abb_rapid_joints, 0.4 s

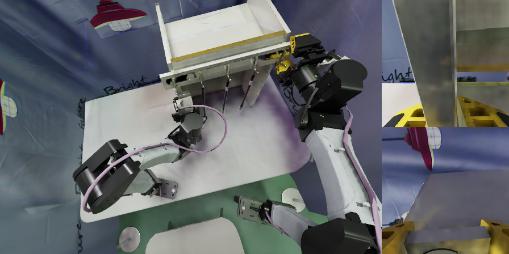R joints 1 83 61 21 -25 93, 460 -156 352, 91 42 -1, -3 4 -100, 62. L joints -35 86 27 49 -64 -7, 348 166 187, 87 49 -8, 49 -87 -4, 13. Camera 49 -4 734, 32 18 -93, 22 -97 -11
T_ROB_R: MoveAbsJ [0.5,82.7,60.8,21.2,-24.5,93.0], vmax, fine, tool0;
T_ROB_R: g_MoveTo 62.4;
T_ROB_L: MoveAbsJ [-35.2,85.7,26.5,49.0,-64.1,-7.2], vmax, fine, tool0;
T_ROB_L: g_MoveTo 13.3;

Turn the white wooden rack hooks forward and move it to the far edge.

T_ROB_R: MoveAbsJ [0.4,84.5,56.9,26.0,-24.6,89.9], vmax, fine, tool0;
T_ROB_R: g_MoveTo 94.3;
T_ROB_L: MoveAbsJ [-35.4,86.8,25.7,51.0,-63.8,-8.3], vmax, fine, tool0;
T_ROB_L: g_MoveTo 44.1;
